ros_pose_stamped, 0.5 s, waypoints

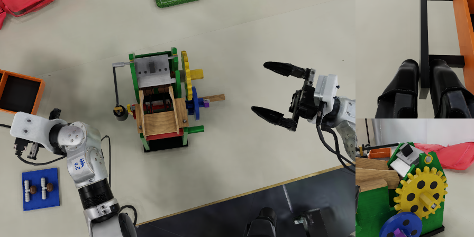R 317 -174 207, 55 83 11, 84 -55 -1, 81. L 406 303 68, 43 79 -43, 88 -47 3, 5. Camera 149 32 835, 24 -7 -97, -27 -96 0
right_pose: {position: {x: 0.3174, y: -0.1740, z: 0.2072}, orientation: {x: -0.591, y: -0.314, z: -0.653, w: 0.356}}
right_gripper: {position: 0.0807}
left_pose: {position: {x: 0.4061, y: 0.3034, z: 0.0677}, orientation: {x: -0.720, y: -0.442, z: -0.465, w: 0.266}}
left_gripper: {position: 0.0050}

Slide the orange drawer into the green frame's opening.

right_pose: {position: {x: 0.3175, y: -0.1738, z: 0.2073}, orientation: {x: -0.590, y: -0.314, z: -0.653, w: 0.356}}
right_gripper: {position: 0.0817}
left_pose: {position: {x: 0.4129, y: 0.2367, z: 0.0491}, orientation: {x: -0.802, y: -0.196, z: -0.548, w: 0.134}}
left_gripper: {position: 0.0000}
